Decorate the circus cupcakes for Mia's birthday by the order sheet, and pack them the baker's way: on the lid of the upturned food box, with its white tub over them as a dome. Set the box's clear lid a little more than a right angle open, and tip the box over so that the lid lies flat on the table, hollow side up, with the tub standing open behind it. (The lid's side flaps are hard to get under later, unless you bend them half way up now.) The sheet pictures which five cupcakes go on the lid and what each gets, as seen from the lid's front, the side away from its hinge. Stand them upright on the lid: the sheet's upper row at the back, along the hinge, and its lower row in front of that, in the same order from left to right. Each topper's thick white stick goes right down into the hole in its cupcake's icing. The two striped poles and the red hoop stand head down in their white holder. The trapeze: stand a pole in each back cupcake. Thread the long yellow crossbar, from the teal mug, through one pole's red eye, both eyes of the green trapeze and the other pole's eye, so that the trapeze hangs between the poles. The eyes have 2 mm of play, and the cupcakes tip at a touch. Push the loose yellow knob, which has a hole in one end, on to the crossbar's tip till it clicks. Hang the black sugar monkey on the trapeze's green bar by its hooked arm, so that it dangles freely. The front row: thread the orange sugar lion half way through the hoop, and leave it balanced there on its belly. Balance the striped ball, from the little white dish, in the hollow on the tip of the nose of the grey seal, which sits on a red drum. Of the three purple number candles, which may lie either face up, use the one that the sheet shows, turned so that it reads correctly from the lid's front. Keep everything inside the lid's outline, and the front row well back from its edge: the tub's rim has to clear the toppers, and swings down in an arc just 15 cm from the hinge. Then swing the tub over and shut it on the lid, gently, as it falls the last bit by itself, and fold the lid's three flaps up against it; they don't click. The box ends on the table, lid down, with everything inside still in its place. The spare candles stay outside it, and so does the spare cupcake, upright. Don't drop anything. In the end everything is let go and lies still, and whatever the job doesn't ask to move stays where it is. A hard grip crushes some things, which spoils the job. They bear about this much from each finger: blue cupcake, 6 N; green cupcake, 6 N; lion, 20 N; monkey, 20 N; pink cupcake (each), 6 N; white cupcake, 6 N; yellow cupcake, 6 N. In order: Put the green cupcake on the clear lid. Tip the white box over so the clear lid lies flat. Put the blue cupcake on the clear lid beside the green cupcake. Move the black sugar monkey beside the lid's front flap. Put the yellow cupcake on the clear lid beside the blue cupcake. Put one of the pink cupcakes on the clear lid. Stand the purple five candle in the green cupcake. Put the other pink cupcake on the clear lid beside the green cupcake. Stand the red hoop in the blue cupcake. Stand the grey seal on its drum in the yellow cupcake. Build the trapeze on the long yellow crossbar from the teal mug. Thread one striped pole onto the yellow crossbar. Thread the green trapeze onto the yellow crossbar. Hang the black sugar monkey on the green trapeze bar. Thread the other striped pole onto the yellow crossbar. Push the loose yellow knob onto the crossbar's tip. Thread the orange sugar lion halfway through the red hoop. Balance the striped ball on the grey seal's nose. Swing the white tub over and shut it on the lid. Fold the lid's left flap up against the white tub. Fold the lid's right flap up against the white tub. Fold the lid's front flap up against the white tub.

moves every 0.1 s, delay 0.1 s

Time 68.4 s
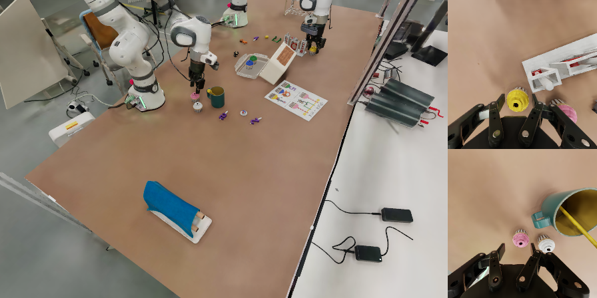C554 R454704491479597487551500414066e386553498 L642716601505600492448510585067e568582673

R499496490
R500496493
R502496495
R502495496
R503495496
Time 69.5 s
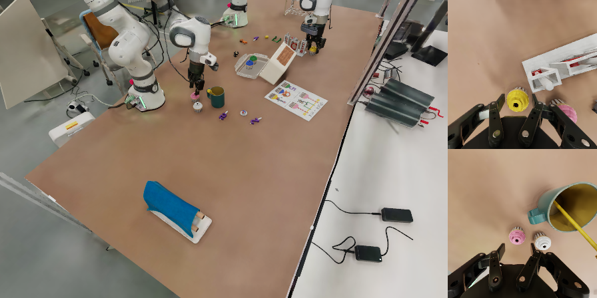C554 R453703488479597486553500415066e385553499 L642716601505600492448510585067e568582673

hold
R501500502
R501500502
hold
hold
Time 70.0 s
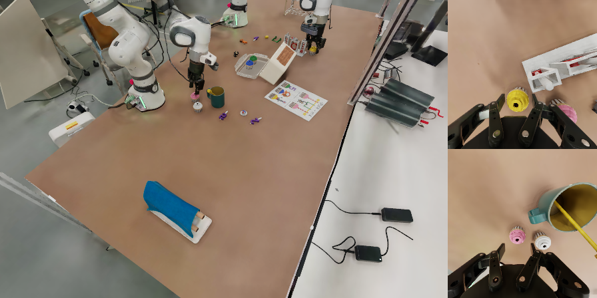C554 R453703488478597486553500415066e384553499 L642716601505600492448510585067e568582673

hold
hold
R499512501 L501500500500499500486
R498520502 L501500500500499500486
R498523502 L501500500500500500490
R499527502 L500500499
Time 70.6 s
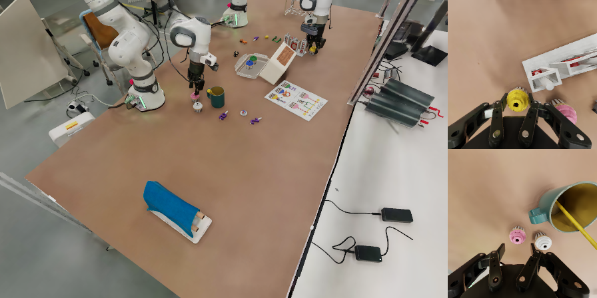C554 R453704488478596486554500416066e386553499 L643716601505600492448510585053e568582673

R500527502 L500501499
R500525502
R500520503
R501517503 L500499499
R502516503 L500498499
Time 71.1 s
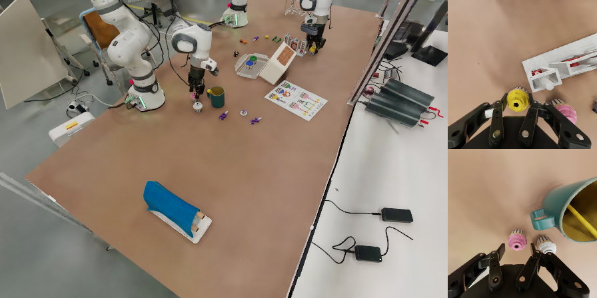C554 R452710488477596486554501416066e395553497 L643716601505600492448510585052e568582673

R502515502 L500496499
R502516503 L500495499
R502516503 L500494499
R502513503 L500494500
R502511504 L500494500
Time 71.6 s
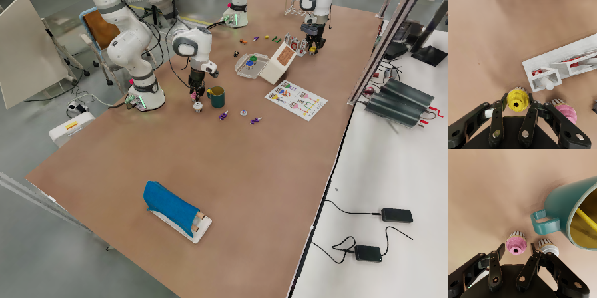C554 R452714488477596486554501416066e400553496 L643716601506600492448510585052e568581673

R503508504 L500495500
R503506504 L500496500
R504505504 L500497500
R503505503500502497500 L500497500
R502505503 L500497500
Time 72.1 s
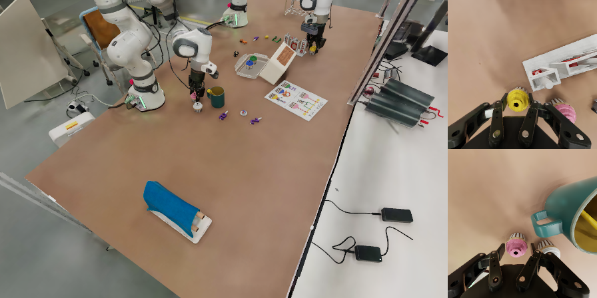C554 R452715488477596486554500416066e402553495 L643715601506600492448510585052e568581673

R500504502 L500497500
R498503501
R498501500
R498500499
R499499499
